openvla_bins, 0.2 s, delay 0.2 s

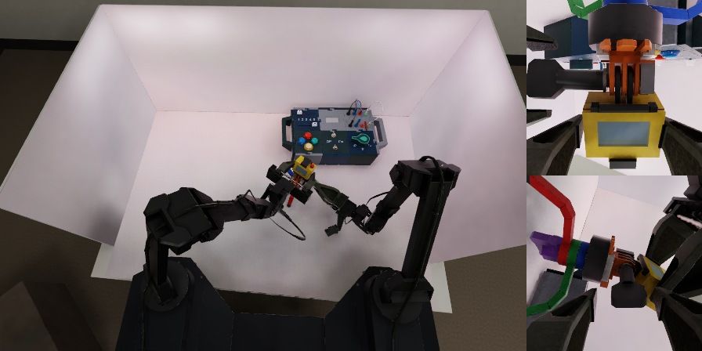R 178 36 861, -78 -57 25, -18 -18 -97, 50. L 128 -22 843, 59 -54 60, -78 -56 26, 60. Camera 922, -1 -42 -91

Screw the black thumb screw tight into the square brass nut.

128 128 128 128 128 128 65 128 128 128 128 128 128 183
